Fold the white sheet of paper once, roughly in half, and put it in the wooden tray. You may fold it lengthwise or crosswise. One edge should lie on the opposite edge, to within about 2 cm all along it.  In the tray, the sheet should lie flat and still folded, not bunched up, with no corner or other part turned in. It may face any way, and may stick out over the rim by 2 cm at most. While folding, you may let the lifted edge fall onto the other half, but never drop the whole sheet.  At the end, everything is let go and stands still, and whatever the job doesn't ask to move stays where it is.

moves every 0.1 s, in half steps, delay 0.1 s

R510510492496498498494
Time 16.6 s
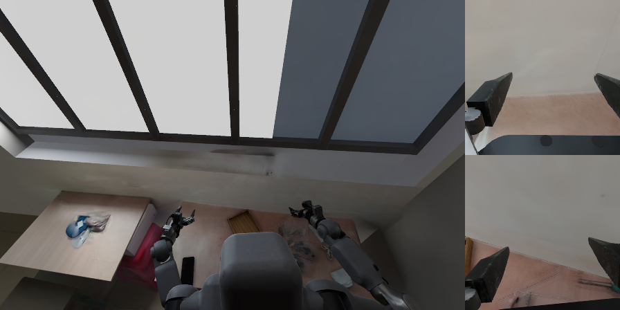C545 R595776408478558579596498528089e646723266 L428774405526524594597498474088e447769253

R521522485492496498494
R539538476488494495481e532426510
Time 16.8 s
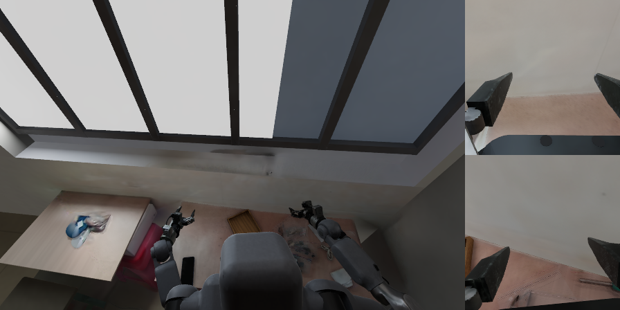C545 R597777407477560577596499529085e648720266 L428774405526524594597498474088e447769253

R552548468484494493484e537408514
R560556463481492487489
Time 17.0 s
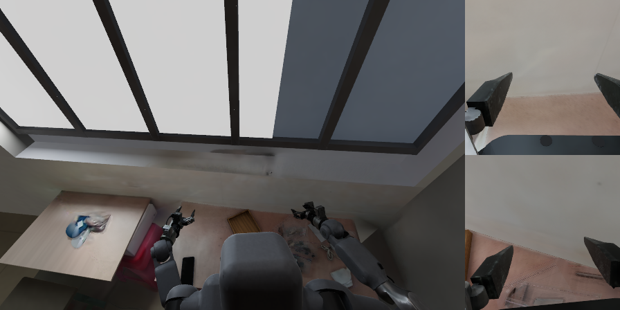C545 R600780405476562575595499531077e650715267 L428774405526524594597498474088e447769253

R554556463480492489481
R554554465482492491483e517436519
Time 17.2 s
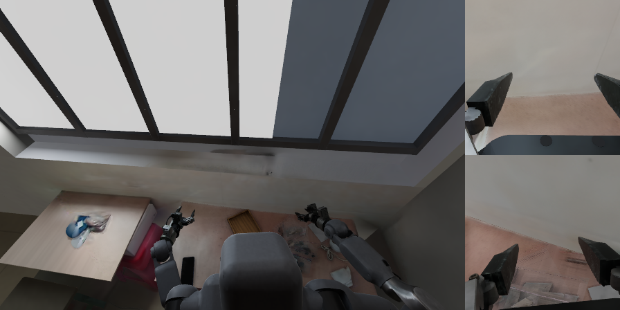C545 R605785402476567570594498534068e652708268 L428774405526524594597498474088e447769253

R556554465482492491487e515436523
R543542472486496493495
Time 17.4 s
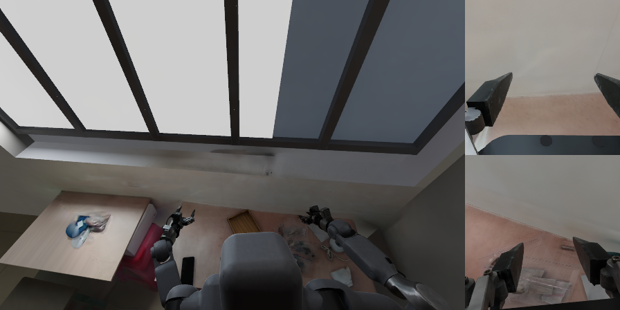C545 R609789399476572565593497537056e654703270 L428774405526524594597498474088e447769253

R541540474486496493484
R543542470484492493484
